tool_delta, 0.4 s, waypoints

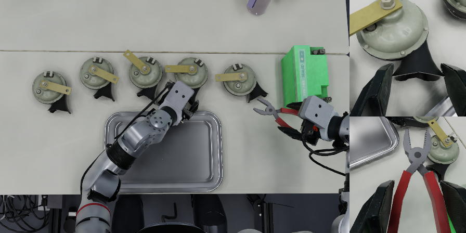R 258 762 136, -67 67 32, 43 1 90, 51. L 41 882 214, 48 63 61, 80 -2 -60, 54. Camera 915, 1 98 18, 100 -1 0

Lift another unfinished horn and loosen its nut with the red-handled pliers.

R500500500500500500497 L500501500500500500516
